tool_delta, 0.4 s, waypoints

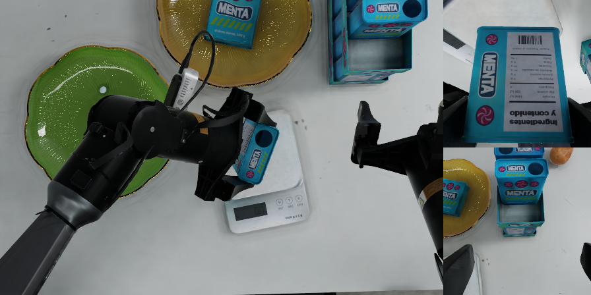R 206 559 43, 1 77 64, 100 -2 1, 99. L 31 658 -4, 61 78 -13, 34 -12 93, 80. Camera 805, -2 100 0, 100 2 0

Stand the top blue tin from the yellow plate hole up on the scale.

R500500500500500500501 L497492507499493483494
